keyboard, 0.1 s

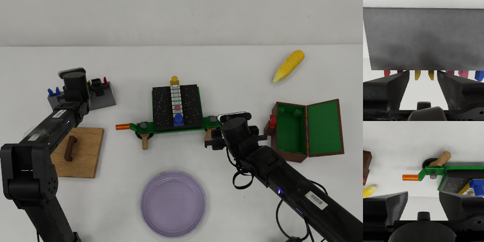R 129 754 362, -7 70 71, -100 0 -9, 53. L -355 803 572, -21 58 79, -97 0 -25, 49. Camera 885, -2 88 47, 100 2 0

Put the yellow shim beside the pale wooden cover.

L> x41
